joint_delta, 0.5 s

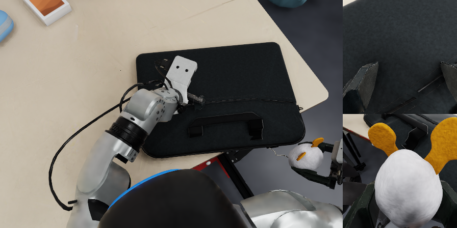R joints 56 -58 -10 29 75 -51 84, 52 -324 58, 73 54 -42, 60 -80 0, 54. L joints -85 -10 -51 47 -68 56 12, 308 -176 62, 31 -53 -79, -81 -58 7, 79. Camera 50 1 695, 33 -18 -93, -48 -88 0

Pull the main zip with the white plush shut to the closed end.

R476534464675590600512486 L515504477505505530512501
